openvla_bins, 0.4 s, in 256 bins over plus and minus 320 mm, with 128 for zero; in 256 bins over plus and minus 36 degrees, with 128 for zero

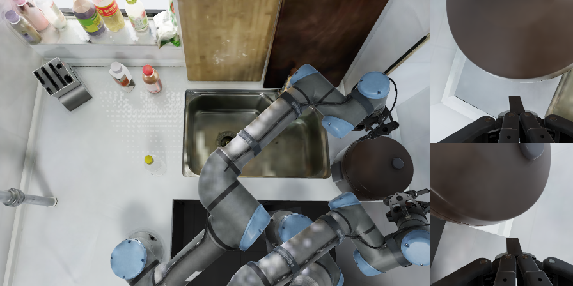R 620 197 1005, 43 -19 88, 79 -39 -47, 0. L 527 -54 1077, 36 33 87, -88 43 21, 0. Camera 1256, 0 -25 -97

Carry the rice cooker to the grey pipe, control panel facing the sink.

128 131 136 128 128 128 1 128 129 136 128 128 128 1
